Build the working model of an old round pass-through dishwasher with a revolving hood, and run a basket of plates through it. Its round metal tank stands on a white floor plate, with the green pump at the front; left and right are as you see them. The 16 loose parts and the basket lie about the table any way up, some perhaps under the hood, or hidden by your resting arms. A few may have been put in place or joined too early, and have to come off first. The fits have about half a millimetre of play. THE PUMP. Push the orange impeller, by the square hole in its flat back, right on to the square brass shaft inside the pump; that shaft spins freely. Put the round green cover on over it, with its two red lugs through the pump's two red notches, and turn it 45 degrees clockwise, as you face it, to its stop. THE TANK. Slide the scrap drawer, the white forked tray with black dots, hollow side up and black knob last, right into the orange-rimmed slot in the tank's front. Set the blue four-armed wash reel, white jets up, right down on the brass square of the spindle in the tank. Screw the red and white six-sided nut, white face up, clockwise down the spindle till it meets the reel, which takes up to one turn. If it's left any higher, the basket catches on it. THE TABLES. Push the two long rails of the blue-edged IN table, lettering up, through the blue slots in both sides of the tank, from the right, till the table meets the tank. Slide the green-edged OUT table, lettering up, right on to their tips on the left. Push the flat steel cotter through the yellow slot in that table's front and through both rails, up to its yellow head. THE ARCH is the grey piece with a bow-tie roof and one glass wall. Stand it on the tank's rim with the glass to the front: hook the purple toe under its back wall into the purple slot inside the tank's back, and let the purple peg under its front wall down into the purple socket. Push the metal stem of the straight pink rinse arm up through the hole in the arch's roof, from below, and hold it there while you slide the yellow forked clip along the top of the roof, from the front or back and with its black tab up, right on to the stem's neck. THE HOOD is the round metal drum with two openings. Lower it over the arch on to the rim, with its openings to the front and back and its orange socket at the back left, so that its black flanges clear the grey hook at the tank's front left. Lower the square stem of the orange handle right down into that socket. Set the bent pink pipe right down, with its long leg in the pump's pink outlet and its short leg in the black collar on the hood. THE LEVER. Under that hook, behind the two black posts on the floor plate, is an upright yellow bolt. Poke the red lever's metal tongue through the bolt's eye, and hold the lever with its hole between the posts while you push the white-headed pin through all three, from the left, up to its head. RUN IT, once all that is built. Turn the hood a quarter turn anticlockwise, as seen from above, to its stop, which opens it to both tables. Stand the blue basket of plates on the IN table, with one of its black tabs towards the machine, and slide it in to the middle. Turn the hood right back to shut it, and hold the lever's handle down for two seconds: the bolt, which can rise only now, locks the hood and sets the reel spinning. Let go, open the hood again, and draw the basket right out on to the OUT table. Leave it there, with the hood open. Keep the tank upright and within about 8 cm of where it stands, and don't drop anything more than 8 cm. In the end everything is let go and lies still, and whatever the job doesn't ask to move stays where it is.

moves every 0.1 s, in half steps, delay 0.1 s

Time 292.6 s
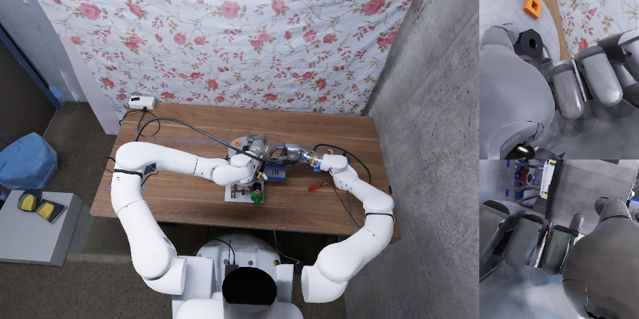C559 R546756410411510455535450420023e619706327 L514742411439549562571499570027e428674354

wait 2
L500518500
L500536498
L500546496
L500542496
L500532498
